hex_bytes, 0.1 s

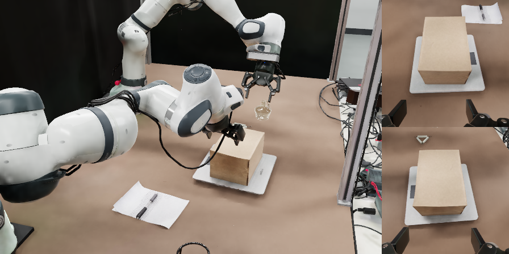R 104 616 1091, 26 82 52, 90 0 -44, 88. L 263 634 1439, -24 81 -54, -92 -1 39, 88. Camera 852, 0 46 89, 100 0 0

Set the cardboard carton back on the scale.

80A8028047F8811806000800800800800800800000
